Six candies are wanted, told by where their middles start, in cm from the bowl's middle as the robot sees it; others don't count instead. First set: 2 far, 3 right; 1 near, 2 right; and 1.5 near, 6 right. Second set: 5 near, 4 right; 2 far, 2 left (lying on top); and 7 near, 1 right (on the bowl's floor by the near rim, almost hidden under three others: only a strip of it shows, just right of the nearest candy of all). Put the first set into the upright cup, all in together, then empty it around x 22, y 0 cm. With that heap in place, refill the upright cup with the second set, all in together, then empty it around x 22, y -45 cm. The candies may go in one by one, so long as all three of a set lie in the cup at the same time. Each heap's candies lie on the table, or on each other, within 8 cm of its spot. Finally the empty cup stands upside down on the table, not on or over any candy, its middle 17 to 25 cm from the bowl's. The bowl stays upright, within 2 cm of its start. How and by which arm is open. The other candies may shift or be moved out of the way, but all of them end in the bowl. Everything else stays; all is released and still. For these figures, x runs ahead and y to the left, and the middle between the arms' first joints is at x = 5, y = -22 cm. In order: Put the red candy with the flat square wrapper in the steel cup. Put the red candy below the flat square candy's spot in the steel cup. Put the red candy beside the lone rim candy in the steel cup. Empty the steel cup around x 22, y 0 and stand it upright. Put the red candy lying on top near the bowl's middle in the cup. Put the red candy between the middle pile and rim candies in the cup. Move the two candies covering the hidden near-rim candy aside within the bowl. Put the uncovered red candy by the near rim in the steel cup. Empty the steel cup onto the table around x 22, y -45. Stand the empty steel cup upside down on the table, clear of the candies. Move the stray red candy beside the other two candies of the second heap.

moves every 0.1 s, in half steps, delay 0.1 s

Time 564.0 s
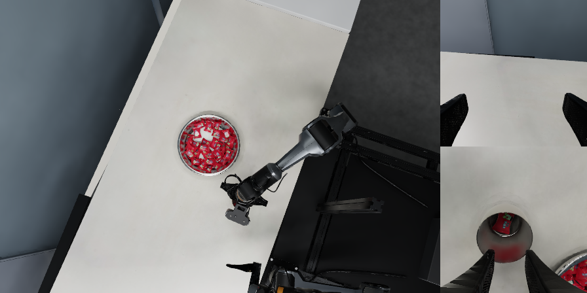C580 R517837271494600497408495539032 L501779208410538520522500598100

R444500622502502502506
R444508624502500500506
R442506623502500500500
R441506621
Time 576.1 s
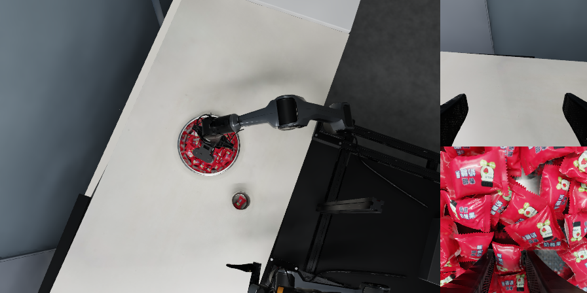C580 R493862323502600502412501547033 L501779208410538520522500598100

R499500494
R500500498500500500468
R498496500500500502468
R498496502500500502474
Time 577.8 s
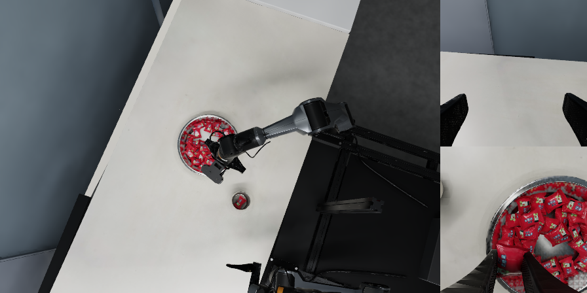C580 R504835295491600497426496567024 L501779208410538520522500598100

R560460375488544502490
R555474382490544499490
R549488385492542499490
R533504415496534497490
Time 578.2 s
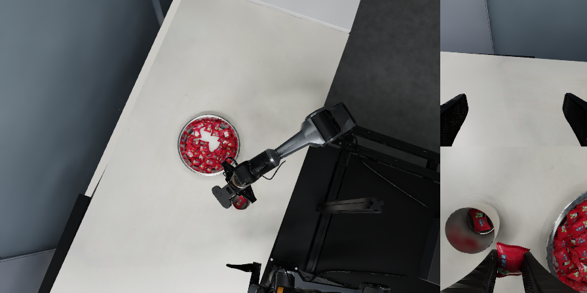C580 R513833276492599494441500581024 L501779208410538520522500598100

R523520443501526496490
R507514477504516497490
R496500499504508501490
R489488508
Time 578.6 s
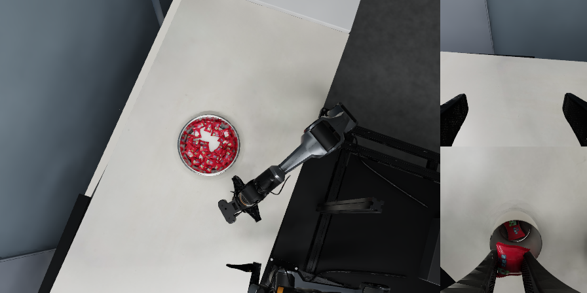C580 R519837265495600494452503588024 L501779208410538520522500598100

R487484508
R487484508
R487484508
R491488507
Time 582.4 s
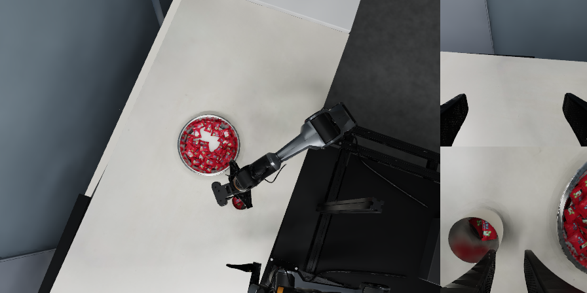C580 R512836284494600498470501596029 L501779208410538520522500598100

R452508641499548496500
R452506640500548498500
R454514639499548496500
R458526637501548494500
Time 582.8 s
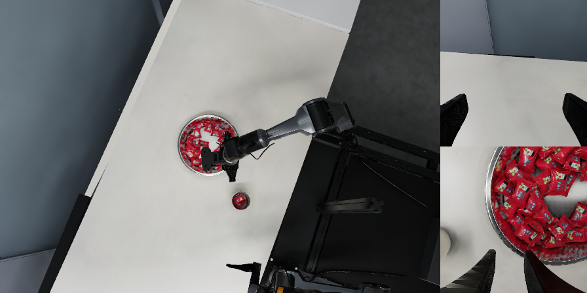C580 R504837307495600499497500600029 L501779208410538520522500598100

R462550624503546490500
R466566611502542488500
R475562582500532488500
R482552561501524492500
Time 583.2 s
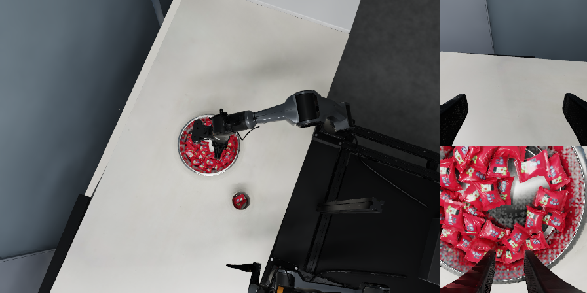C580 R498847325502600501521499598029 L501779208410538520522500598100

R488528534499514496500
R494510517500508500500
R495500507
R495498505
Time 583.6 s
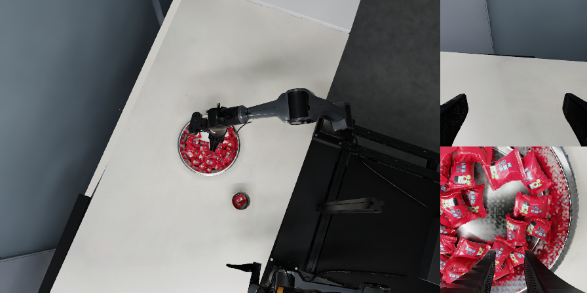C580 R497851329505600501526498597029 L501779208410538520522500598100

R497498504
R497498504
R497498504
R499498504
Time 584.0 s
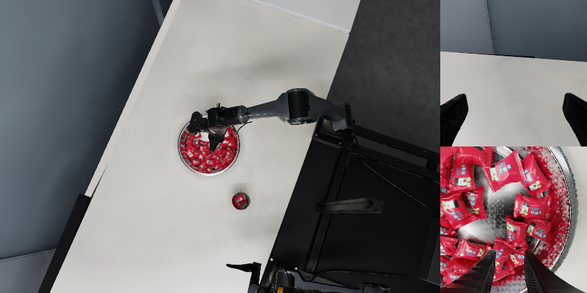C580 R497851329504600501526498596029 L501779208410538520522500598100

hold
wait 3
R491514507
R481528513
R482538515
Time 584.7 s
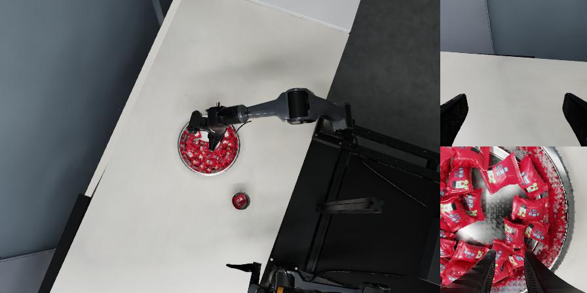C580 R496852330503600501527498596029 L501779208410538520522500598100

R487542512
R495540505
R496538501
R500528500
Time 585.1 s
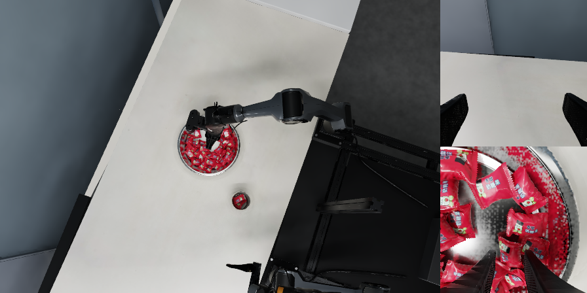C580 R494858332503600501528498596029 L501779208410538520522500598100

R504518499
R506512499
R506510499
R506510499
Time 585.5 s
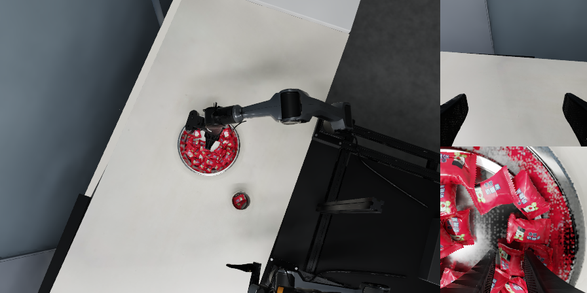C580 R493859332502600501528498596029 L501779208410538520522500598100

R506510499
R506508499
R504504499
R504504499
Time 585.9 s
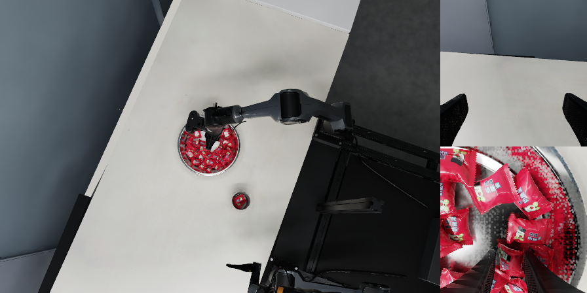C580 R494859332503600501527498596029 L501779208410538520522500598100

R504504499
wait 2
R499504492
R494506487
R494510485
R494514487
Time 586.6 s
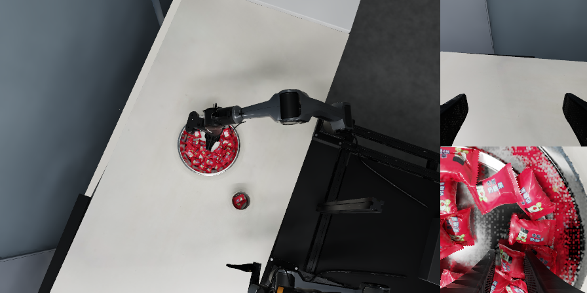C580 R494861331503600501526498596029 L501779208410538520522500598100

R495508491500500500471
R495502493500502500471
R495502495500502500475
R495502495500502500475
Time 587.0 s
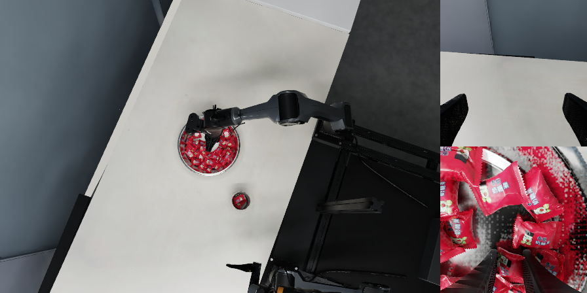C580 R493861330504600501526498597026 L501779208410538520522500598100

R495502495500502500475
R489488493
R483474494
R487450496501500504490
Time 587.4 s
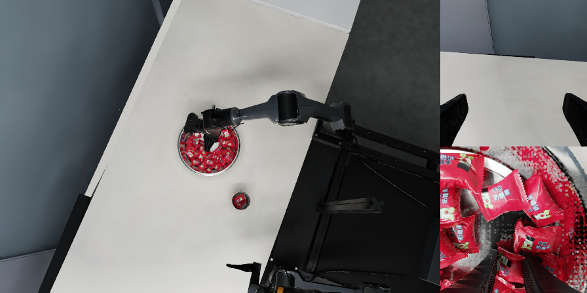C580 R492861330503600501527498596025 L501779208410538520522500598100

R492428497501500508490
R497396492500498516490
R498366486499496520490
R514372454499488520490
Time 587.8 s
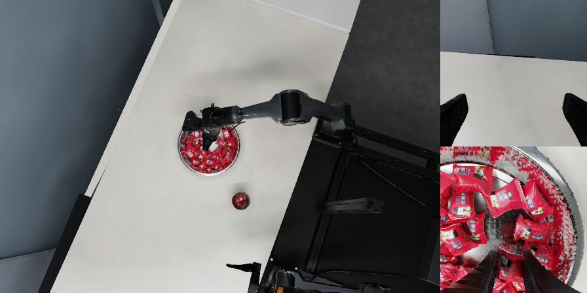C580 R490849329498600500527500596025 L501779208410538520522500598100

R532392425498478516490
R549428395497470510490
R555452380499464506490
R556464376499462506490
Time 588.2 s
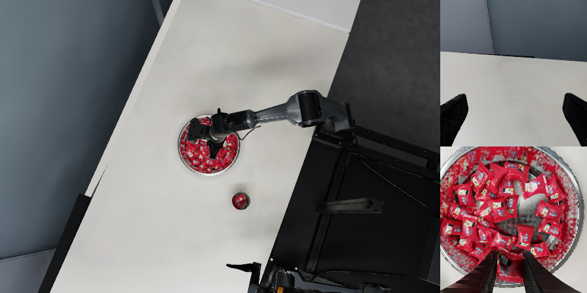C580 R496837315492600499514502599017 L501779208410538520522500598100

R556466376499460506483
R554464376499460508500
R550462374497462508500
R500500500500500500500
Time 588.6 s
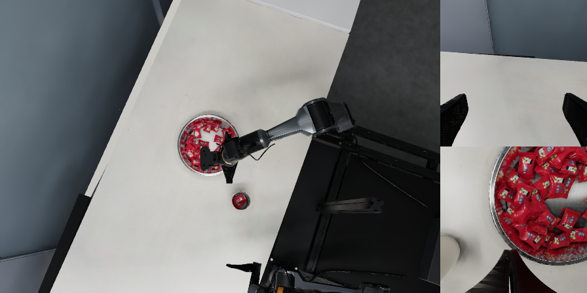C580 R506834294492600497492503600000 L501779208410538520522500598100

R500500500500500500500
R494496515
R500492498
R501492494
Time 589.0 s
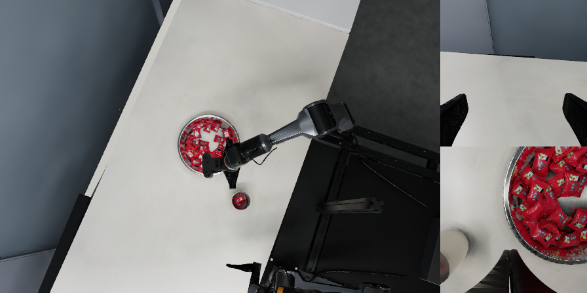C580 R506835294493600496493503600000 L501779208410538520522500598100

R500492498
R500490498
R500490498
R491502509500514500514
R480512519500530498508
R468528532499552496513
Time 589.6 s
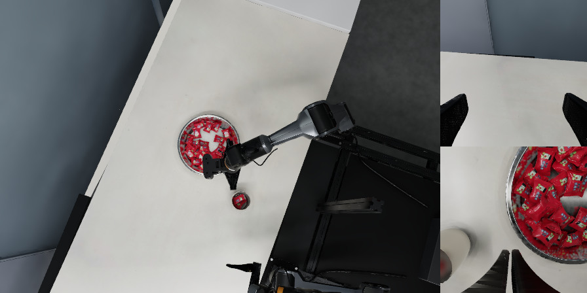C580 R506835294493600496497503600009 L501779208410538520522500598100

R457540544499568494508
R452546553501576494516
R451544553501576494511
R460536546501564494511
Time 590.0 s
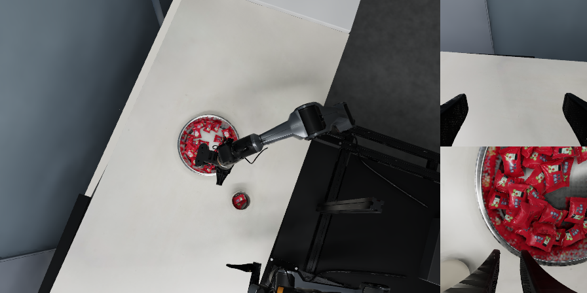C580 R499843300496600499535502594026 L501779208410538520522500598100

R469528538499550496506
R481514527502530498500
R490504517502516498500
R493498511502506500500
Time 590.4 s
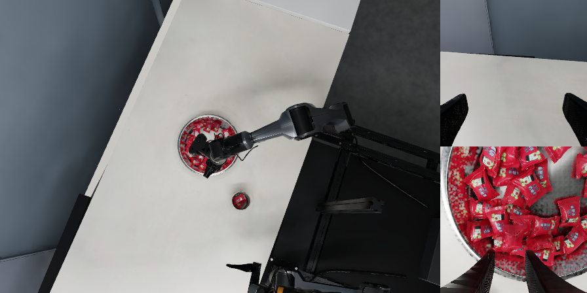C580 R496847304497600500553502585031 L501779208410538520522500598100

R497498510
R497498510
R497498510
R497498510
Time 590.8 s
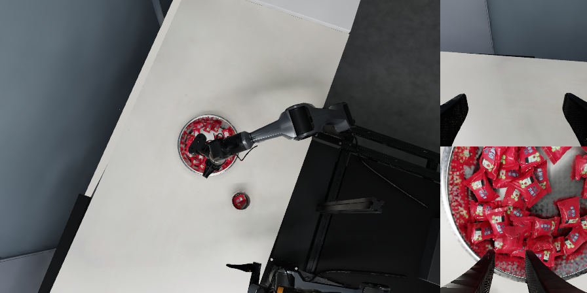C580 R496847304497600500554501584031 L501779208410538520522500598100

R499500508
hold
hold
hold
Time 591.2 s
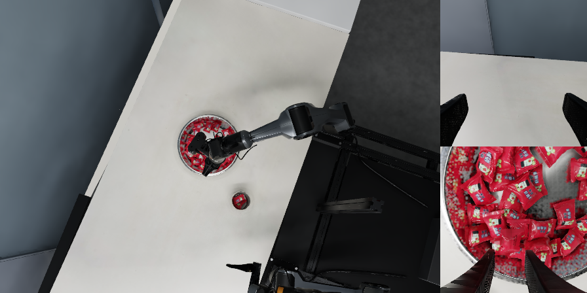C580 R495847305497600501555501584031 L501779208410538520522500598100

hold
R505522495499500494500
R509544493501498490500
R511554490501498490500
R511556489499498490500
R506546487
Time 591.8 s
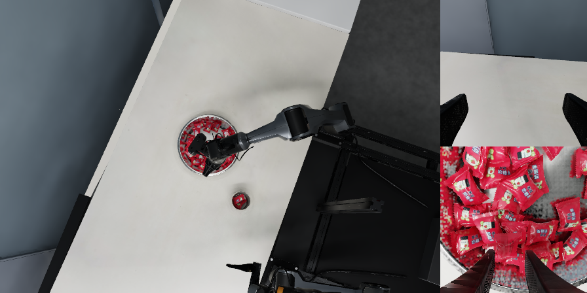C580 R497853306503600502555497584031 L501779208410538520522500598100

R504542487
R500526486
R500514486
R500506486
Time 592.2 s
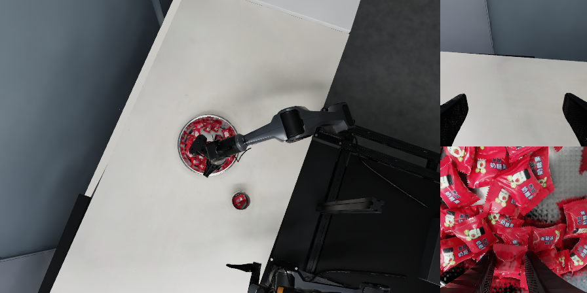C580 R497858306505600503555495584031 L501779208410538520522500598100

R502504486
R502504486
R502504486
R501502490
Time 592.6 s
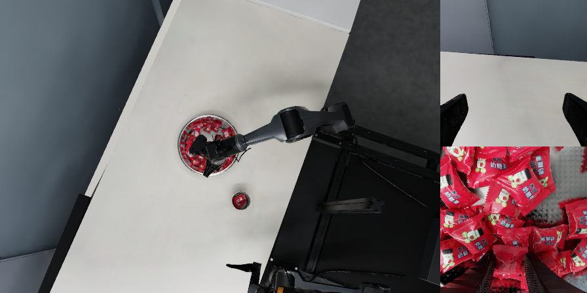C580 R497859306505600503555495584031 L501779208410538520522500598100

R501502492
R501502494
R501502496
hold
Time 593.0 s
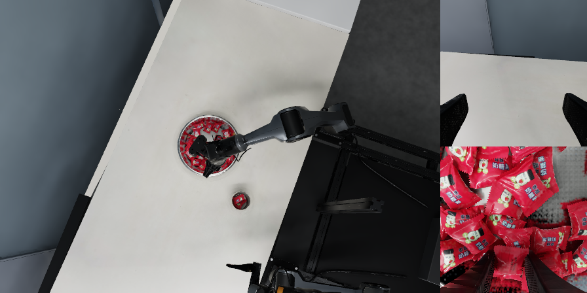C580 R497859305504600501555497584031 L501779208410538520522500598100

hold
hold
R502500498502500500469
R502500498502500500469
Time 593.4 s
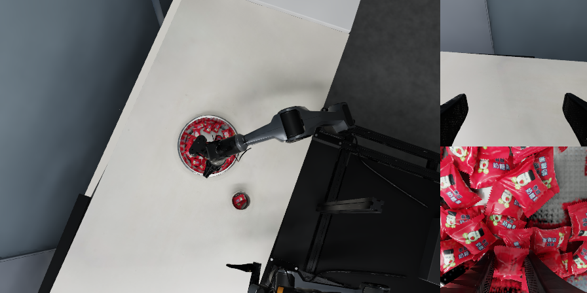C580 R497859305504600501554497584026 L501779208410538520522500598100

R502500500500500498475
R501500504500500498475
R501500504502500500475
R498478502501500504490
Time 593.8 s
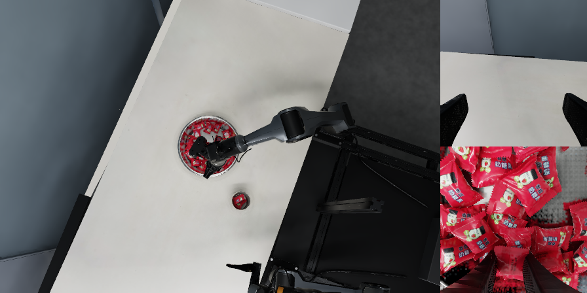C580 R497859304504600501554497584026 L501779208410538520522500598100

R498456502499502506490
R500416500496500513490
R497382496494498519490
R514374472494480519490
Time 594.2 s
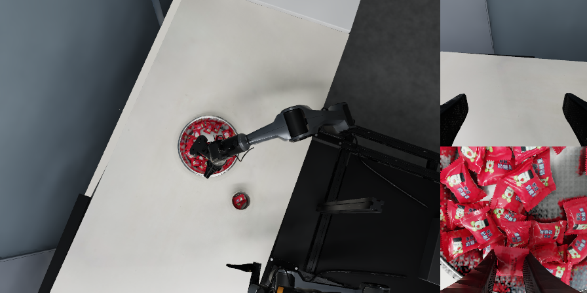C580 R497850304499600500554501584026 L501779208410538520522500598100

R529382448496462519490
R550414417500440514490
R561440399503426510490
R566456390505420507490
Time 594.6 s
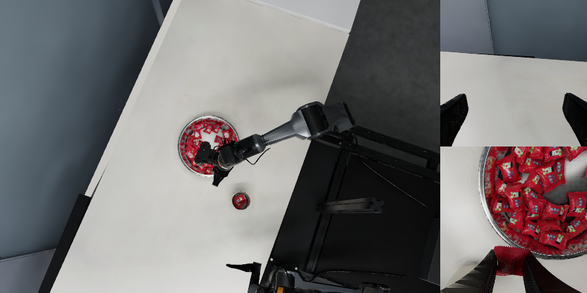C580 R501836294491600496534507594026 L501779208410538520522500598100

R566462390505418507490
R561480399505424505490
R556498408506432503490
R539510432506452499490
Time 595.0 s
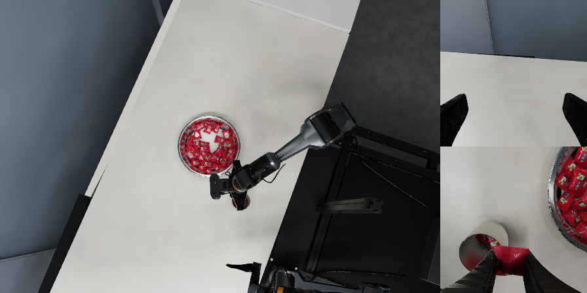C580 R514833273491599494485505599026 L501779208410538520522500598100

R526520452506466497490
R509514477504482497490
R499504494502492500490
R494494501
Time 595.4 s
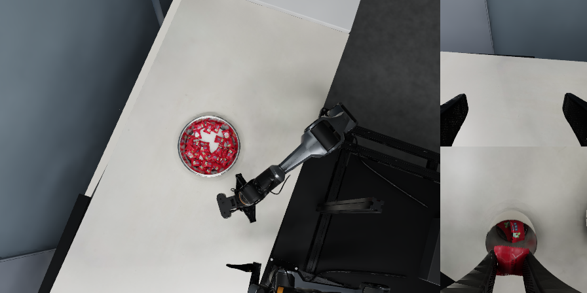C580 R518837267494600495471503596026 L501779208410538520522500598100

R494490501
R494490501
R492490501
R494492501
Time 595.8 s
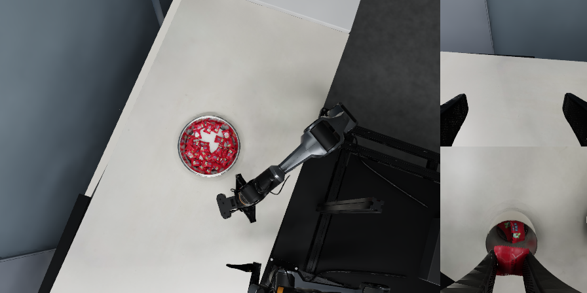C580 R518836266494600495470503595026 L501779208410538520522500598100

R496496503
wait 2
R500516502504502497490
R502532502505500495490
R502546502507500493490
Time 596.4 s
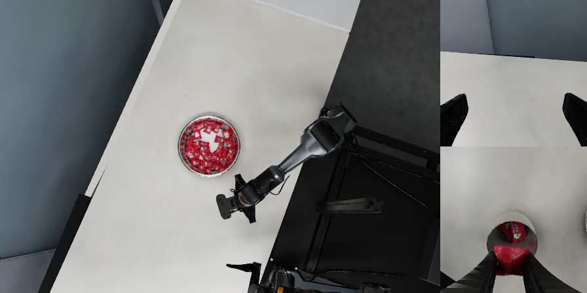C580 R518837266495600496470502595026 L501779208410538520522500598100

R502554502507500491490
R500550502507500493490
R500544500507500493490
R498526498504500497514
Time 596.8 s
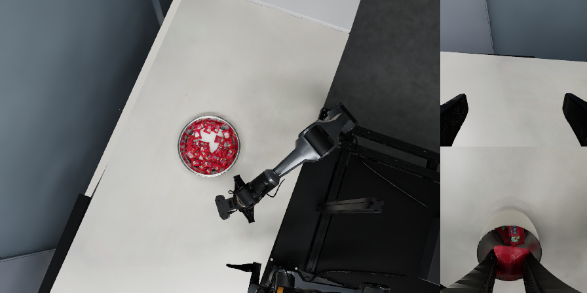C580 R518846267500600500470500595026 L501779208410538520522500598100

R498512498502500500505
R497504496
hold
hold
